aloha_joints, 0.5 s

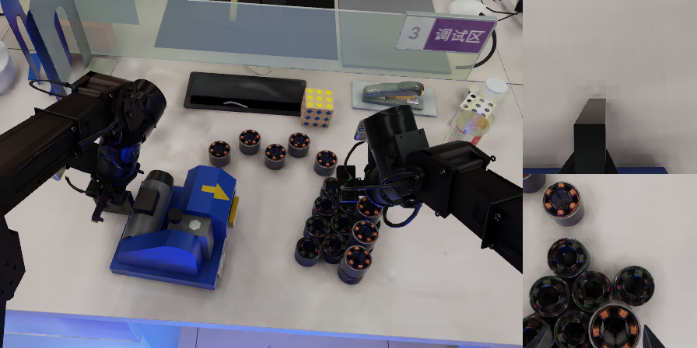R joints 17 94 70 -37 10 16, 394 -210 115, 48 -2 -88, -3 -100 1, 55. L joints -20 127 110 -74 -19 -99, 421 213 60, 6 31 -95, 98 -19 0, 14. Camera 3 -2 715, 58 -5 -82, -3 -100 4
[-0.341, 2.222, 1.919, -1.284, -0.336, -1.726, 0.16, 0.290, 1.633, 1.222, -0.638, 0.174, 0.279, 0.63]

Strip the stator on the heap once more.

[-0.352, 2.225, 1.920, -1.287, -0.279, -1.716, 0.00, 0.297, 1.574, 1.098, -0.586, 0.203, 0.341, 0.64]
